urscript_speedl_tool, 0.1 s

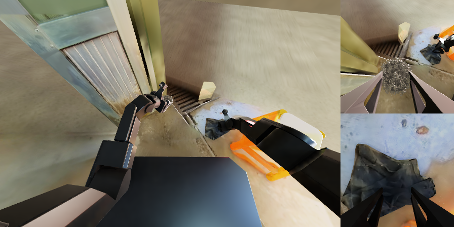R 374 767 321, -6 97 22, 99 2 17, 56. L -27 519 378, 52 64 56, 73 0 -68, 57. Base. Camera 790, 0 87 49, 100 0 0

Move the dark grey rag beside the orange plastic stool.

speedl(in_tool([0.004, -0.003, -0.001, 0.00, 0.00, 0.00]), a=5) # right
rq_move(108) # right
speedl(in_tool([0.000, 0.000, 0.000, 0.00, 0.00, 0.00]), a=5) # left
rq_move(126) # left
set_base([0.000, 0.000, 0.00])
